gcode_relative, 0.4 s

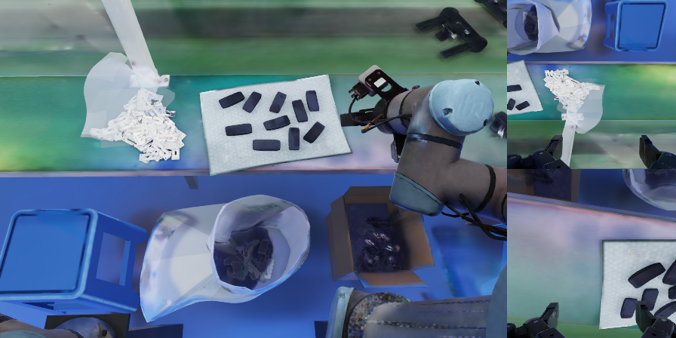R 483 -271 104, 52 7 -85, -14 99 0, 87. L 372 376 414, 44 0 -90, 2 100 1, 87. Camera 75 -2 727, 41 -2 -91, -2 -100 1

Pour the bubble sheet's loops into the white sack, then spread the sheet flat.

T1 G91 G1 X-5.2 Y7.0 Z-6.3 A0.0 B-0.1 C0.2 S87.1
